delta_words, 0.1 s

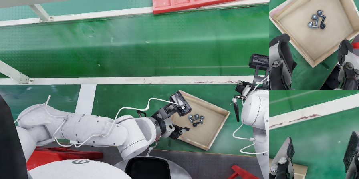R 272 708 267, 21 75 63, 95 0 -32, 80. L 12 701 152, 59 74 33, 49 -1 -87, 69. Camera 856, -20 91 37, 98 21 0

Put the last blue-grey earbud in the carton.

done
